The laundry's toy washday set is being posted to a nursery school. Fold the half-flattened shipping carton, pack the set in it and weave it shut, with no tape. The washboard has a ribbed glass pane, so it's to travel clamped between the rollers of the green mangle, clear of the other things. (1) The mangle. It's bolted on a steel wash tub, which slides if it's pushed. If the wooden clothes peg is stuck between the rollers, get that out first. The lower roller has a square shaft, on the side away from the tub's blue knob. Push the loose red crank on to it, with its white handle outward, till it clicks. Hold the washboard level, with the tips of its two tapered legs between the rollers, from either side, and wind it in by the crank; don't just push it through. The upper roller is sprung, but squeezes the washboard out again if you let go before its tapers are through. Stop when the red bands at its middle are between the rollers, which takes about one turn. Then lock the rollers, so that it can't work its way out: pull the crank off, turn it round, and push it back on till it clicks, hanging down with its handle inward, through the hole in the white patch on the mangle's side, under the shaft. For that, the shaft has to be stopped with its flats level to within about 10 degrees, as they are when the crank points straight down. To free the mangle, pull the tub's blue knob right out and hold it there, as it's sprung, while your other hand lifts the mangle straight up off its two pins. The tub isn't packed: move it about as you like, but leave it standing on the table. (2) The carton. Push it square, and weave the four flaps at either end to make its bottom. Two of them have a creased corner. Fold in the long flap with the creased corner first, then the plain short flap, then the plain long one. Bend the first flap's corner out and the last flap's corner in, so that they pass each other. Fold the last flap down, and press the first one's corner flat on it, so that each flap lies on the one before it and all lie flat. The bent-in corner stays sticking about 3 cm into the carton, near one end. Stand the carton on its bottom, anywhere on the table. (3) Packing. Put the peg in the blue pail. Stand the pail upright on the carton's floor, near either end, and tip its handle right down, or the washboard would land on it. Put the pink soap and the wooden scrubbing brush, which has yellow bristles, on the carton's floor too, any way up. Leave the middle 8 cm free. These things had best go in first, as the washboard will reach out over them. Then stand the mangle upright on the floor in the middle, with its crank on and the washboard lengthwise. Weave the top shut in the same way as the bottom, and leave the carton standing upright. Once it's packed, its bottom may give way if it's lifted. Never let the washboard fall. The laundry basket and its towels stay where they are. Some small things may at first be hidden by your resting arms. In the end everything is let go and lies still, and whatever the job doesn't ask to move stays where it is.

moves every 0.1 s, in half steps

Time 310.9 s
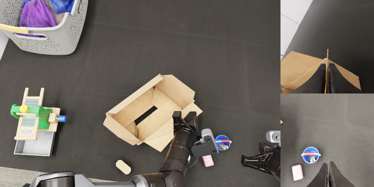C568 R576662278501582557600501498000 L536674303539537584540575448003

L510492498490498487498
L508494497490498487498
L506494499492498489498
L504494499495498493498
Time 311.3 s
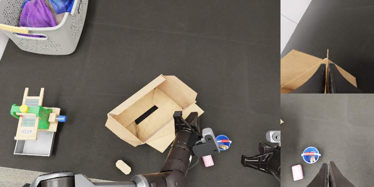C568 R576662278501582557600501498000 L537674303540538583543573446003

L502494500497498492498
L500494500497500494498
L500494502497498494498
L500494500497498494498
L493494505
L486492512
L480492515
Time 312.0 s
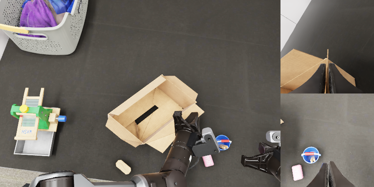C568 R576662278501582557600501498000 L537674303541538583543572445003

L474492518
L474494518
L476496518
L480498515500498500514
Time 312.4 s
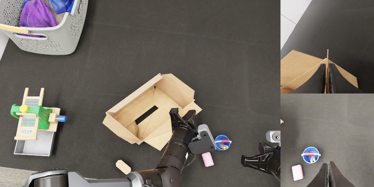C568 R576662278501582557600501498000 L536673304542538582544570445003

L484498513500498502513
L485496508502498502509
L491488505
L493486505
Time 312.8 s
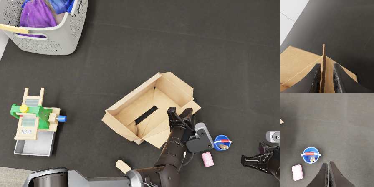C568 R576662278501582557600501498000 L534675305542539582545569444014

L493486505
L493486505504500501516
L493486505504500501516
L493486505504500501508
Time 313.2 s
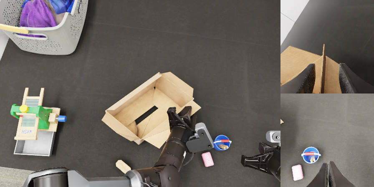C568 R576662278501582557600501498000 L534675305542539582545569444029

L493486505
L493486505
L493488505
L497484505
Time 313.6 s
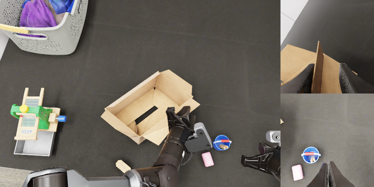C568 R576662278501582557600501498000 L533675305541540582544570444029

L499484504
L505476493
L509466482
L519444463
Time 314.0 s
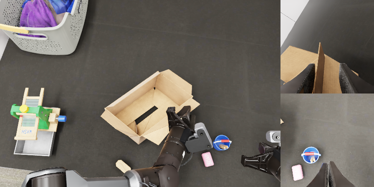C568 R576662278501582557600501498000 L534674304541540582544571444029

L528426445
L509404456500500490511
L486392474498500484510
L435410510491500481505
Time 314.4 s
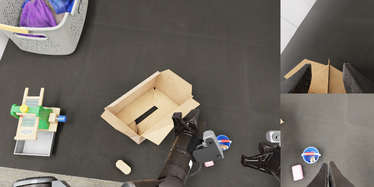C568 R576662278501582557600501498000 L535660297545537581547568443039

L394438536485502482500
L369474554479500485500
L365488559477498483500
L367500555479496481500
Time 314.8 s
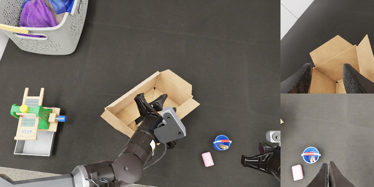C568 R576662278501582557600501498000 L513655306547543577553556437039

L370508552479492481500
L389546543476490491500
L408578536474490502500
L448562520483494505500
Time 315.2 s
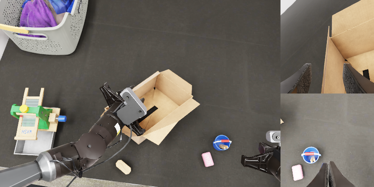C568 R576662278501582557600501498000 L493663314542552574560546434039

L479530507490500502500
L500504502
L504498499
L502496502
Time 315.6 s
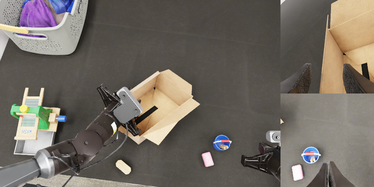C568 R576662278501582557600501498000 L492666314543554572559543432039

L502496502
L502496502
L502496500
L502496500
L502496502
L502496502
L502496500
L502496500
L502496500
L502496500
L502496500
L504496499
L502496502
L502496502
L502496500
L502496500
L504496499
L502496500
L502496502
L502496502
R472504518495504519522 L518506526495500505500
R445506537490510540522 L532516552488502512500
R426506548487520559532 L540522565486502514500
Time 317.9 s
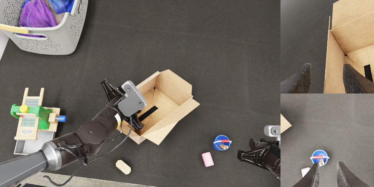C568 R573662280495583556600508497021 L494667318541557571559543432039

R422510548482526567519 L540526561486502512500
R422508548476530568509 L531524544491502507500
R424508548474532569500 L523522533
R424508548470532565500 L517512518
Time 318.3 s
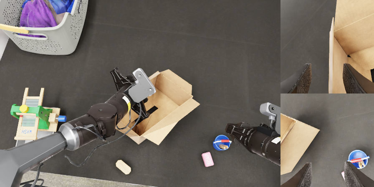C568 R559664290469582548585546475040 L497673327536564567556543429039

R424508546468532566500 L514502510
R424506546465532564500 L511494504501502496490
R424506546463532562500 L511492504501502496490
R418506549462524554500 L509494503502502498481
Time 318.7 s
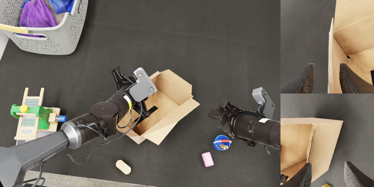C568 R546665298450576541559565451040 L498673327537564567556542429027

R415506551465516548500 L509494503502502498481
R440506533477508532500 L509494503502502498484
R470504515486504516500 L509494503500502498488
R488502502493500507500 L507496503500502498492
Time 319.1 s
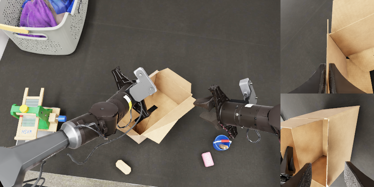C568 R538665304440572535544567440040 L498673328537564567556542429003

R496502499 L507496503
R497504496 L509494503
R497504496 L509494503
R497504496 L507494503
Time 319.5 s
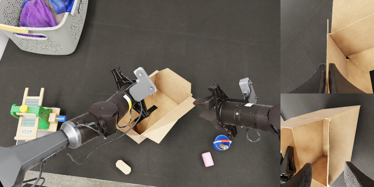C568 R538665304440572535544567440040 L498673328537564567556542429003

R497504496 L507494503
R497504496 L508496501
R497504496 L509494503
R497504496 L507494503
L506496501
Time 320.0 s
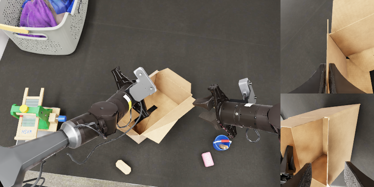C568 R537666304439572534544566439040 L498673328537564567556542429003

L508496501
L509494503
L508494501
L508494501
L508496501
L509494503
L507494503
L508496501
L508494501
L508494501
L508496501
L508496501
L508494501
L508496501
L506496501
L508494501
L508496501
R481520511496498501500 L508496501
R465542522490496502500 L508496501
R469538521492496499500 L508496501
R475526524 L508494501
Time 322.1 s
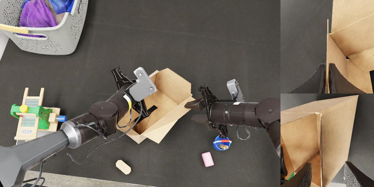C568 R532672304437573526546562437040 L498673328537564567556542429003

R480518525 L506496501
R486510524504504499500 L506496501
R491506520504504499500 L506496501
R498500514504504499490 L506496501
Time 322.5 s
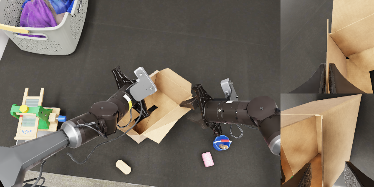C568 R530675306437573526546562436038 L498673328537564567556542429003

R500496512506502499490 L506496501
R502494510506502499490 L506496501
R502496510504502499494 L504496501
R503496510 L504496501
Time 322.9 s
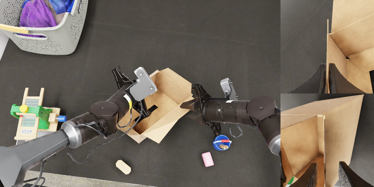C568 R529675306437573527545563437026 L498673328537564567556542429003

R503496508 L504496501
R503496508 L504496501
R503496510 L504496501
R503496508504502497490 L504496501
R503496508504502497490 L504496499
R503496510504502499486 L504496499
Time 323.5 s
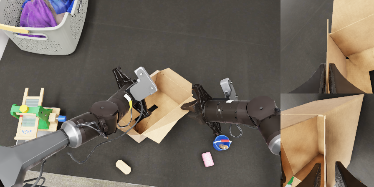C568 R529675306437573527545563437013 L499673328538564567555542428003

R503496508504502499488
R503496508504502499492
R503500506
R505500505
R505500505
R505500505
R505500505
R505500505
R505500505
R505500505 L501500504
R503500504502504498499 L503500506
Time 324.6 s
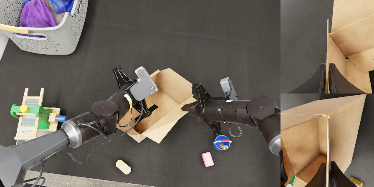C568 R529674307437572528545563437003 L499672328538564567555543428003

R502500502 L507498509
R502500500 L512500510500502500498
R499500496500506498499 L514502512
R499500494500506498499 L514502514500502498498
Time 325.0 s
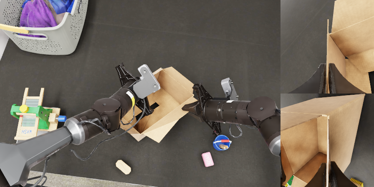C568 R530674307437572529544563436003 L501672330539563567554544428003

R497500494500506498499 L516502514498502498498
R495500495 L516502514498502498498
R495500495502506498499 L516502514
R495500495 L516502512498502498498
